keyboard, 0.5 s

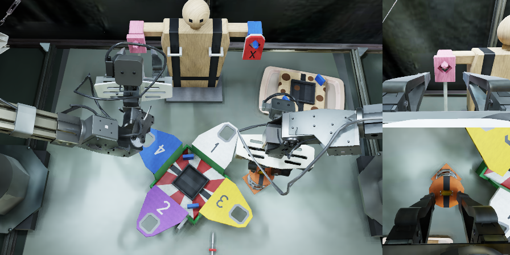R 164 721 210, 0 100 0, -98 0 21, 32. L -112 597 433, 0 7 100, 100 2 0, 54. Camera 808, 0 92 40, 100 0 0

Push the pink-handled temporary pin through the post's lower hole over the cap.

R> f12 L> f1 w10
